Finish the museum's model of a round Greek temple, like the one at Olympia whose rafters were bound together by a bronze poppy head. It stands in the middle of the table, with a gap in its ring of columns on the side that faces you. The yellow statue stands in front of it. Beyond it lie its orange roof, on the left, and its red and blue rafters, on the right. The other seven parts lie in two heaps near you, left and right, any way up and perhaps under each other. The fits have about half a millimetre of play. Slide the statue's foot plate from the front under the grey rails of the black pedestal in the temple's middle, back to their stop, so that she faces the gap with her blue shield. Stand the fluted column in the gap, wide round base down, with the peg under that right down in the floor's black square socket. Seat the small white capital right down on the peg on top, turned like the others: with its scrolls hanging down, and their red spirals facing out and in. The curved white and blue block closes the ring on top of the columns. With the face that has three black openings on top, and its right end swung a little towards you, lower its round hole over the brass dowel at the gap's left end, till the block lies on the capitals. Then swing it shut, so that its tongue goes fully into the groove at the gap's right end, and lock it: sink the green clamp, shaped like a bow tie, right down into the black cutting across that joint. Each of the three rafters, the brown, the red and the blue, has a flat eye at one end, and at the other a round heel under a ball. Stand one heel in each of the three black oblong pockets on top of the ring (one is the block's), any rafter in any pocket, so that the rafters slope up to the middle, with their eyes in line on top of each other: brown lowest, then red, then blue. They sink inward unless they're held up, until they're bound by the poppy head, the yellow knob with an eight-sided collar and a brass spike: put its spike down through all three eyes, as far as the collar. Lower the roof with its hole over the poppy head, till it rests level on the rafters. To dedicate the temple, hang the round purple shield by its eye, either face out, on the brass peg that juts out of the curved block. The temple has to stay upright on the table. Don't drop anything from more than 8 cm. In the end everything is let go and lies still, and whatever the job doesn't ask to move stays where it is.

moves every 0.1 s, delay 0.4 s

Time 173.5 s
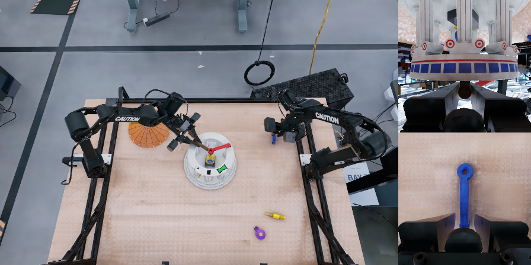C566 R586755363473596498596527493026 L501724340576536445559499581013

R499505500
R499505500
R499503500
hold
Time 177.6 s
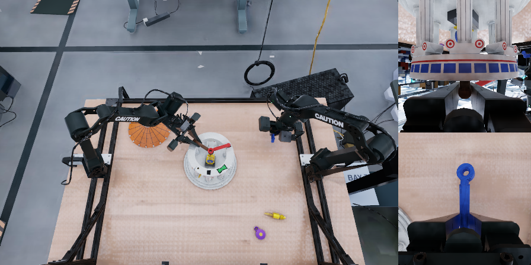C566 R578742358479598498598520493013 L501724340576536445559499581013

R488492494501501498490
R490493495
R490494495501500498490
R489493495502500498490
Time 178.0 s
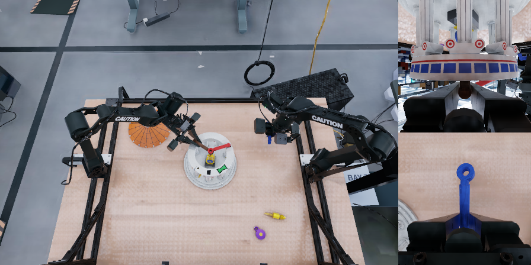C566 R574740356483599500598517494013 L501724340576536445559499581013

R488493493502500498490
R488492494502501498490
R488492494502500498490
R488493494502500498490
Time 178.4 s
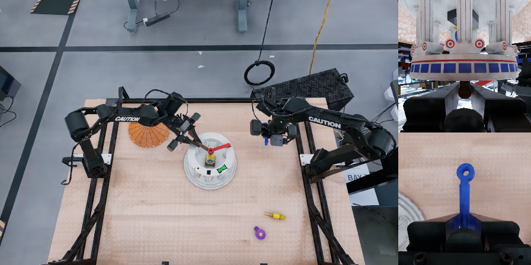C566 R570737353486599501599514494013 L501724340576536445559499581013

R488493494502500498490
R489493495
R489493495502500499490
R488493495502501499490
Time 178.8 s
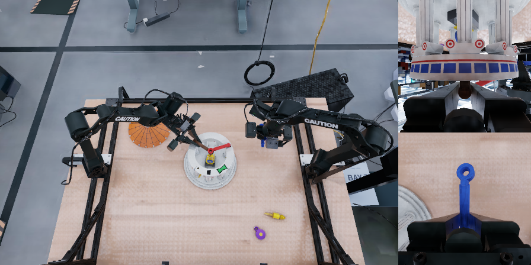C566 R565735351489599503599511494013 L501724340576536445559499581013

R488492494503501499490
R488492494
R488492494503500500490
R488493494503500499490
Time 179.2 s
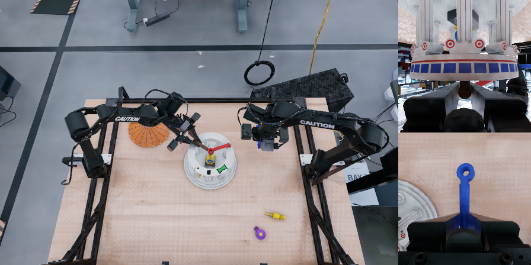C566 R561732348492600505599508494013 L501724340576536445559499581013

R488493493
R490493495502500499490
R489493495503500500490
R488493495503500500490
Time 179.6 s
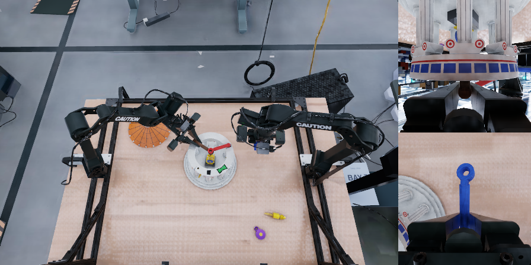C566 R556730346493599509600507494013 L501724340576536445559499581013

R488492494503501500490
R488492494503500500490
R488492494503500500490
R488493493503500500490
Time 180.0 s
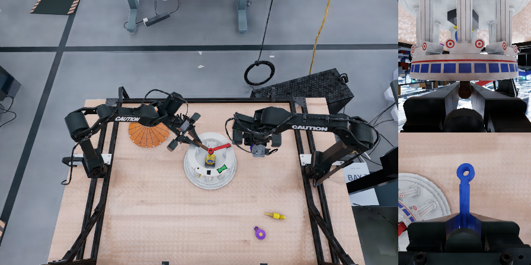C566 R552728343494599512600506495013 L501724340576536445559499581013

R488493493503501500490
R489493495
R489493495502500501490
R489493494503500501490
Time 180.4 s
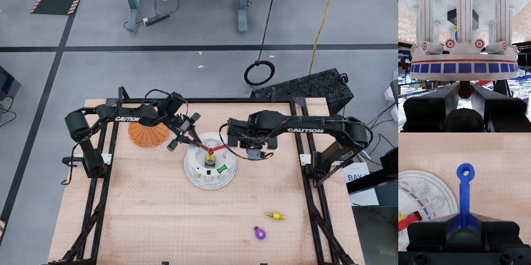C566 R548725341495599516600505495013 L501724340576536445559499581013

R488492493503500501490
R488493494503500501490
R487493494503500501490
R487492493503500502490
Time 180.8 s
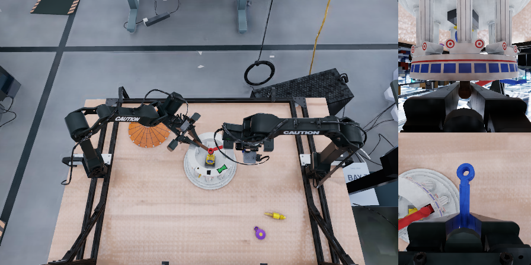C566 R543723338495598519600506495013 L501724340576536445559499581013

R487492493503500502490
R490493495
R490494495503500501490
R488494494503500502490
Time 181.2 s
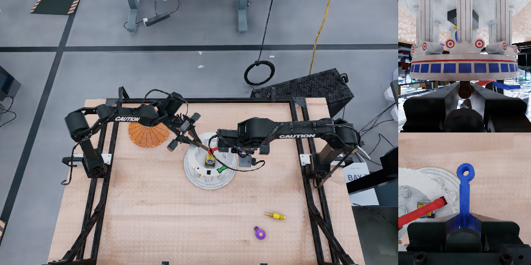C566 R538720336494597523600507496013 L501724340576536445559499581013

R487494493503500502490
R487495493503500503490
R487495493503500503490
R487495492503500502490
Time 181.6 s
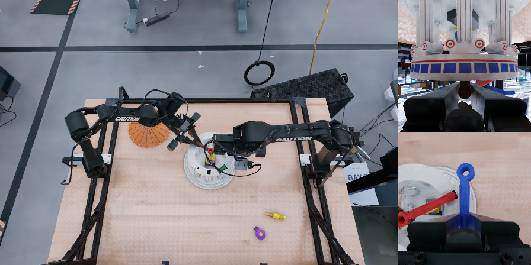C566 R534718333493596527600509496013 L501724340576536445559499581013

R487494493503500502490
R489494495502500502490
R488496494502500502490
R488498494502500502490
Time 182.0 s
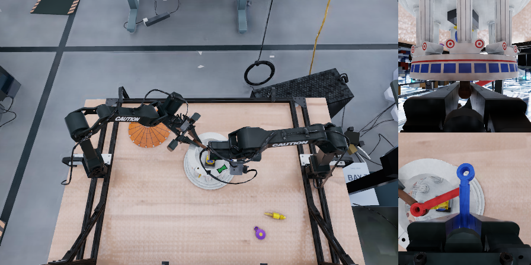C566 R529717330490595530599511497013 L501724340576536445559499581013

R486497493503500503490
R486496492503500503490
R487497493503500503490
R488498493502500503490
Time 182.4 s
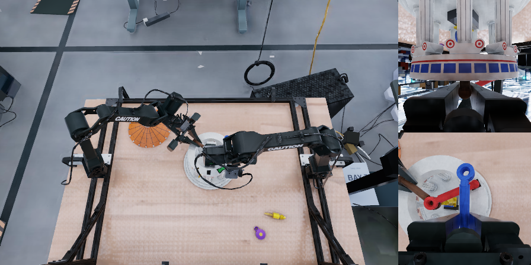C566 R525716328488594533599513498013 L501724340576536445559499581013

R489498494502500503490
R489497495502500503490
R491498496
R493500496501500502490
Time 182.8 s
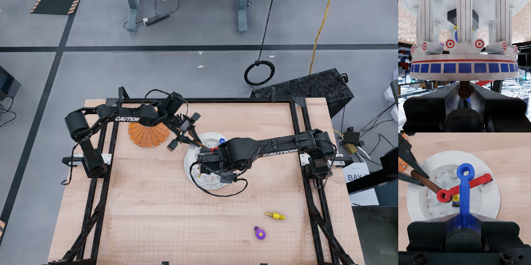C566 R520715325485592537599517498013 L501724340576536445559499581013

R493501497
R493501496501500501490
R494501496502500502490
R495501497
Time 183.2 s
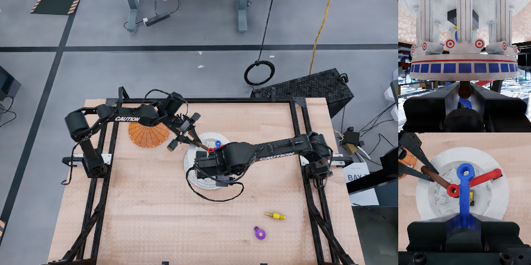C566 R516715323483591539598519499013 L501724340576536445559499581013

R495502498
R495501499
R496501498501500501490
R495500498
